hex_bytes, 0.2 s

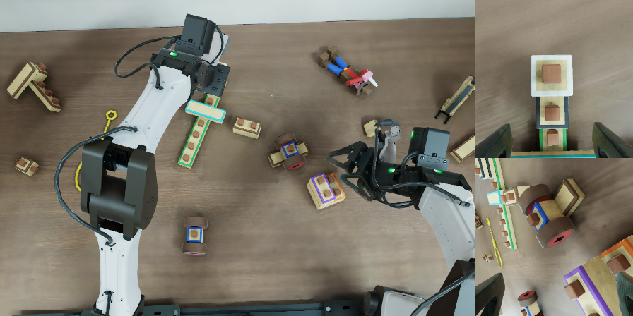R 217 791 274, -66 64 40, 55 77 -32, 74. L -61 796 497, 17 87 46, 94 -1 -34, 53. Camera 896, 0 94 35, 100 0 0

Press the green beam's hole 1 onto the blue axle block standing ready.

80D7E17F58AE8AB6A63428007FE7F4800800800708
